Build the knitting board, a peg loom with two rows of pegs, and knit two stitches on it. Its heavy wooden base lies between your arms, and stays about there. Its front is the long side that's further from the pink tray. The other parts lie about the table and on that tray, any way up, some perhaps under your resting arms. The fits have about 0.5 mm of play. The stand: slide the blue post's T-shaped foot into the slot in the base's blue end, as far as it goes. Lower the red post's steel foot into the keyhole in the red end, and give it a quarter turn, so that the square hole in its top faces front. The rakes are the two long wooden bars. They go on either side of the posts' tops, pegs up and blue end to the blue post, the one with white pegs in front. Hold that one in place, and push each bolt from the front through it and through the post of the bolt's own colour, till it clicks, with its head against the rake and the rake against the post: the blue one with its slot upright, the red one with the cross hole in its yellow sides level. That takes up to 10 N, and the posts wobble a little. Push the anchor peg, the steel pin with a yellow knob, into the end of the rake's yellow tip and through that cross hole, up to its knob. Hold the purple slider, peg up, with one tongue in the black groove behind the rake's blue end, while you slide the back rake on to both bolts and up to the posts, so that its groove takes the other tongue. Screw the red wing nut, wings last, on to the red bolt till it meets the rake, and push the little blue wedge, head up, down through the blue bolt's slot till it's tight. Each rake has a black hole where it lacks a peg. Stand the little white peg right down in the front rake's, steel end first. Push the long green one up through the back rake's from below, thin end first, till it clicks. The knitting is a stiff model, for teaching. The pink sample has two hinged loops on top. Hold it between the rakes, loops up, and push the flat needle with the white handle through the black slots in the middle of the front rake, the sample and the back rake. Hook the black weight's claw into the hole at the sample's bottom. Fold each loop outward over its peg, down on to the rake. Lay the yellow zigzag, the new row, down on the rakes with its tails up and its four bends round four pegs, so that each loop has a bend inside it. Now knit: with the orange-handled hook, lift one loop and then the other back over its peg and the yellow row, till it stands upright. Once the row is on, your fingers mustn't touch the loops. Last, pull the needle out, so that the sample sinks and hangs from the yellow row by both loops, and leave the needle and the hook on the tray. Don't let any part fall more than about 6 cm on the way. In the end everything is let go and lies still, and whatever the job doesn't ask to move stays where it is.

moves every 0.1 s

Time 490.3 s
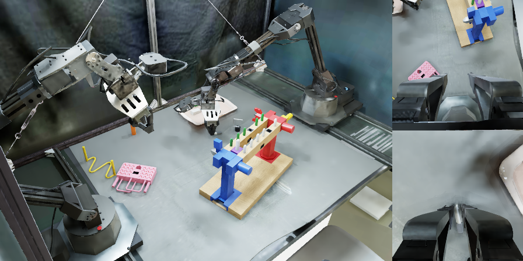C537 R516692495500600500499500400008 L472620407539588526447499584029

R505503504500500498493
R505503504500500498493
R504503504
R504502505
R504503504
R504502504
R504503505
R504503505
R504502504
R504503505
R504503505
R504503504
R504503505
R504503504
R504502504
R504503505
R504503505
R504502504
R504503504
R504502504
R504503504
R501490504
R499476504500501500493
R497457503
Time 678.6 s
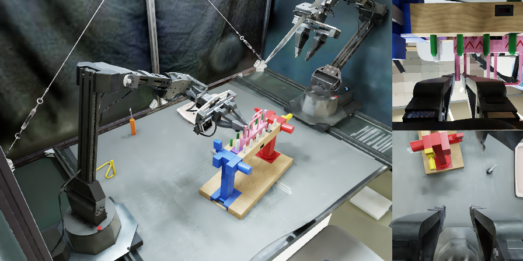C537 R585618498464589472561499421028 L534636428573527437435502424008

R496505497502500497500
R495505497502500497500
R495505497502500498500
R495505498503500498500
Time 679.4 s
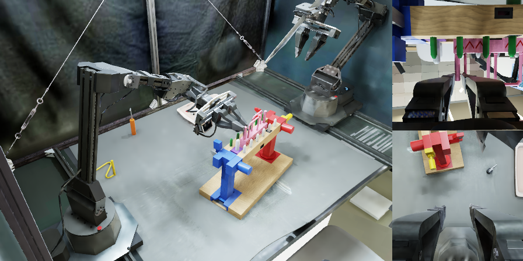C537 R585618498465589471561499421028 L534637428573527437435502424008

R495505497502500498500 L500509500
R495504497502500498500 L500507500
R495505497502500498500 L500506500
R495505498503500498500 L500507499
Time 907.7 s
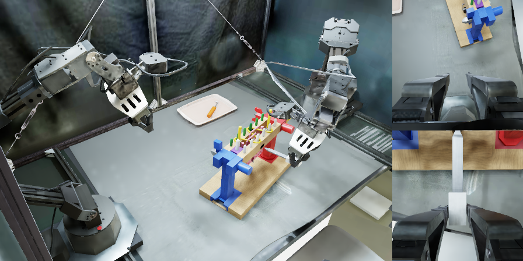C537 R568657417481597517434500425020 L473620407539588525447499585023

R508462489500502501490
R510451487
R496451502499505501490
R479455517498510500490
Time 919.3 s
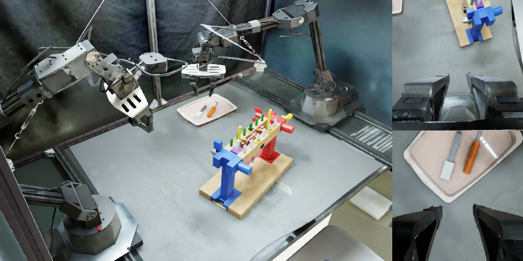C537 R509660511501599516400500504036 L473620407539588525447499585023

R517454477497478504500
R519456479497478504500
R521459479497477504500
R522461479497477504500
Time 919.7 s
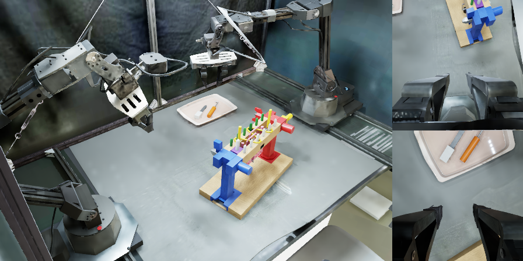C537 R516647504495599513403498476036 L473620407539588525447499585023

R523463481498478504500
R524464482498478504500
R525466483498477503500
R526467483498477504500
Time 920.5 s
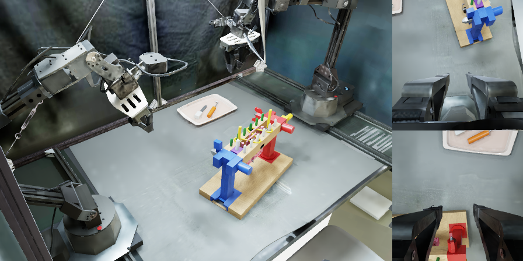C537 R534627496484599504430492429036 L473620407539588525447499585023

R528477489499477504500
R528478490499477504500
R528480491499477505500
R528481492499478505500
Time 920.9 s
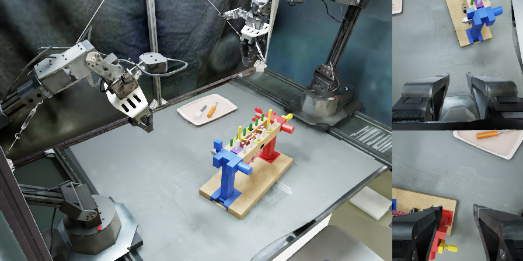C537 R544620495479598499452489413036 L473620407539588525447499585023

R518488493500486503500
R517490494500487502500
R516491495500486502500
R517491495500486503500
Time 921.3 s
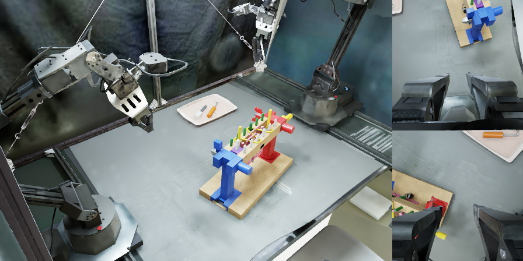C537 R550617494477597496467488406036 L473620407539588525447499585023

R511494495500490502500
R509495495499491502500
R508495495499492502500
R508496495499492502500
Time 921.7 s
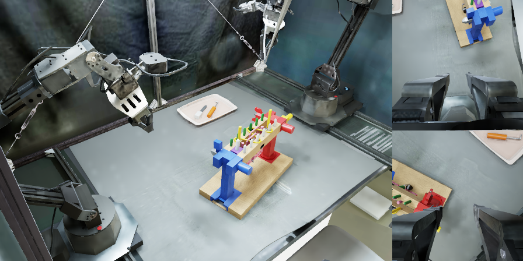C537 R554615494475597494476488404036 L473620407539588525447499585023

R507497495500492501500
R507496495500492502500
R507496495500492501500
R506496495500493502500
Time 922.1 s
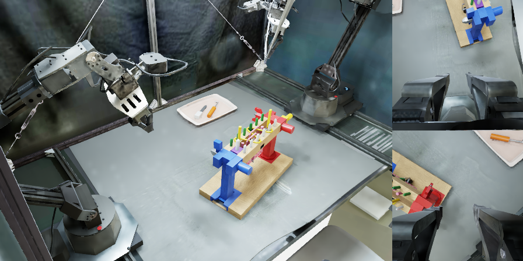C537 R557614494474596492484488402036 L473620407539588525447499585023

R503499495499496501500
R501499495
R499499496
R499500496
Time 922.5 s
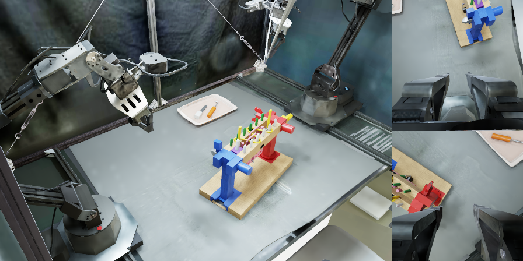C537 R558614494474596492486487402036 L473620407539588525447499585023

R498499496
R498500496
R498500495
R498500496
R498499496
R498499495
R498499495
R498499496
R498499496
R498499495
R498499496
R508496496500491502500
R518494496501483503500
R515495495500486503500
R514497495500486503500
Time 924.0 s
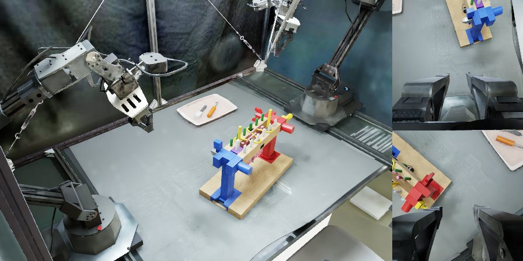C537 R563612494472595489500488401036 L473620407539588525447499585023

R514498497500486503500
R515498497500486503500
R509498496500490502500
R507499495500492501500
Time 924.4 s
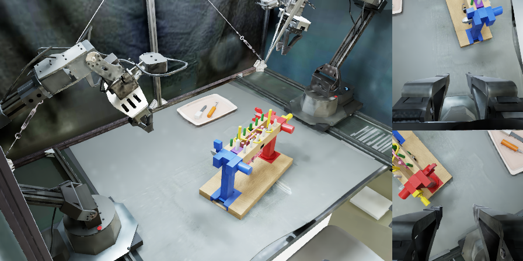C537 R568612495470594486513489401036 L473620407539588525447499585023

R507500495500492501500
R507500496500491501500
R507500496500491501500
R506501496500492502500
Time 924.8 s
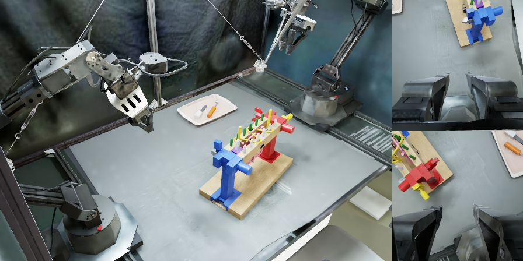C537 R571611496470594484522490403036 L473620407539588525447499585023

R507501495500492502500
R504500495500494501500
R501500495500496500500
R499501495
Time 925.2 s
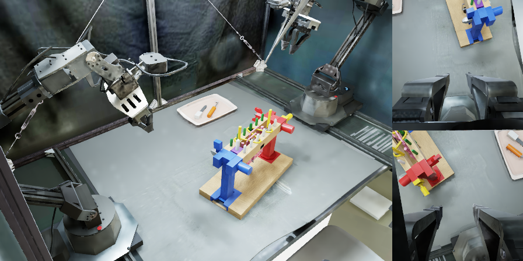C537 R572611496469593483527491404036 L473620407539588525447499585023

R498501495
R498501495
R498500494
R498500494
R498500494
R498500494
R498500494
R498500495
R498499497
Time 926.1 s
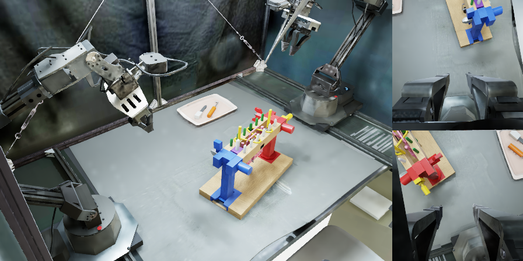C537 R572612495470594482528491404036 L473620407539588525447499585023

R498498498
R498499499
R499498498
R498498499
R498498499
R498498499
R499498499
R499498499
R499498499
R498498499
R508499501500492503500
R517500503501485505500
R523504504501481506500
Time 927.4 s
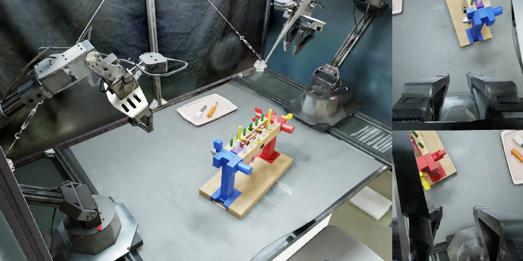C537 R576612496468593480539493408036 L473620407539588525447499585023

R522507504501482506500
R516507503501487504500
R511509502501491503500
R508512501501493502500
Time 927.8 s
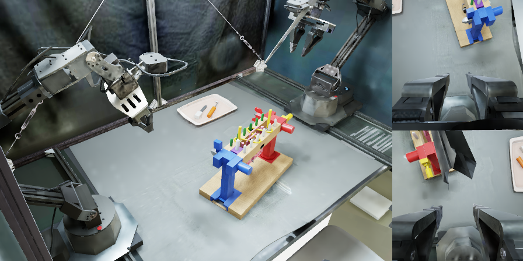C537 R581614497467591476554497416036 L473620407539588525447499585023

R506511501500494501500
R505510501500495501500
R504509501500497501500
R503509501501497501500
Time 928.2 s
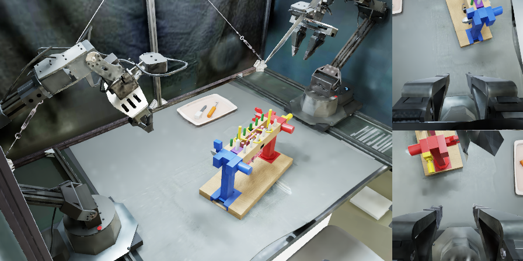C537 R583617497466590474559498419036 L473620407539588525447499585023

R503509501501496501500
R503508501501497500500
R502505500
R500503499
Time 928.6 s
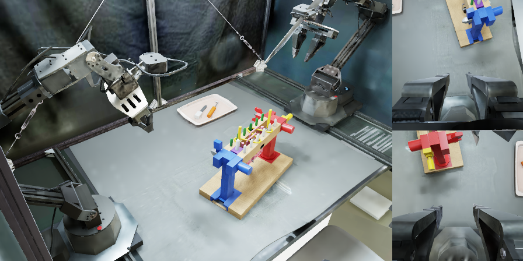C537 R584619498466590473561499421036 L473620407539588525447499585023

R500503499
R500503499
R499502500
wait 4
R499502500
hold
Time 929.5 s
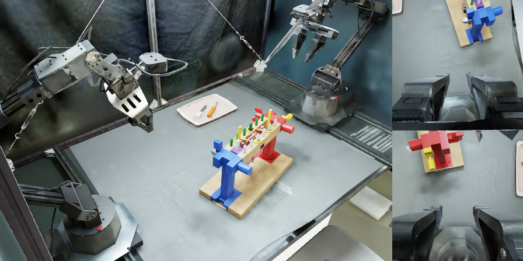C537 R584619498467590473561499421036 L473620407539588525447499585023

hold
hold
hold
hold
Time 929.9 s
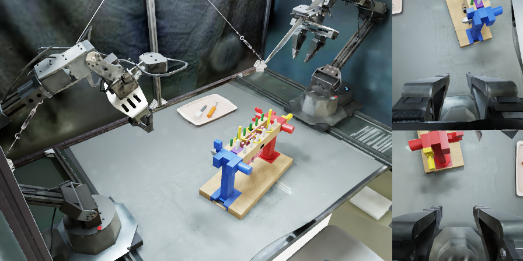C537 R584619498467590473561499421036 L473620407539588525447499585023

hold
hold
hold
hold
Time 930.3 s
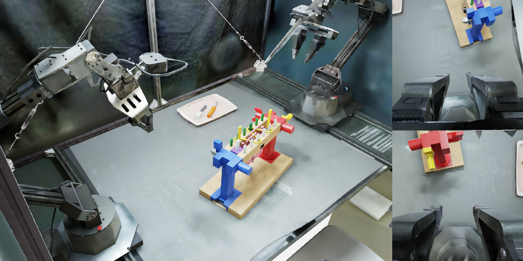C537 R584619497467590473561499421036 L473620407539588525447499585023

hold
hold
hold
hold
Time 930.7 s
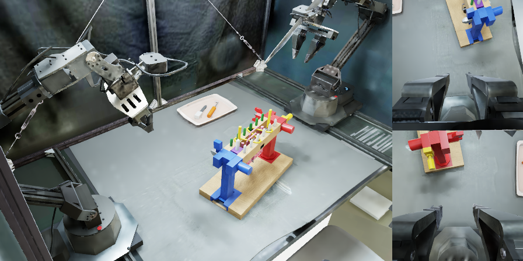C537 R584619497467591473561499421036 L473620407539588525447499585023

done
